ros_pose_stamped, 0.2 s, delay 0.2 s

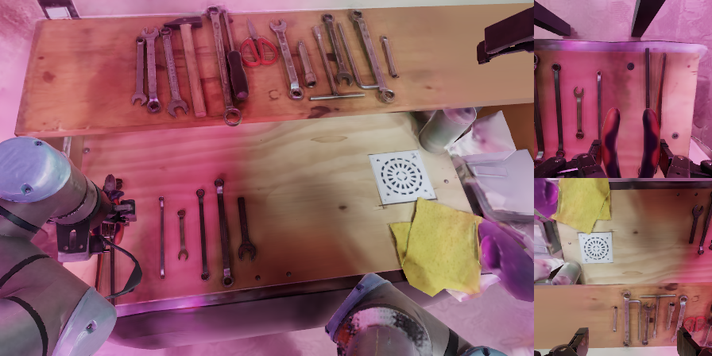R 375 -372 583, 48 1 -87, 2 100 3, 88. L 360 217 211, 17 0 -99, 0 100 0, 59. Camera 71 1 902, 45 -13 -88, -14 -99 7
right_pose: {position: {x: 0.3751, y: -0.3721, z: 0.5830}, orientation: {x: 0.014, y: 0.968, z: 0.011, w: 0.250}}
right_gripper: {position: 0.0875}
left_pose: {position: {x: 0.3601, y: 0.2170, z: 0.2110}, orientation: {x: 0.002, y: 0.996, z: -0.001, w: 0.086}}
left_gripper: {position: 0.0593}

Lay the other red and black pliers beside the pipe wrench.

right_gripper: {position: 0.0876}
left_pose: {position: {x: 0.3632, y: 0.2083, z: 0.0564}, orientation: {x: 0.002, y: 0.996, z: 0.001, w: 0.085}}
left_gripper: {position: 0.0194}
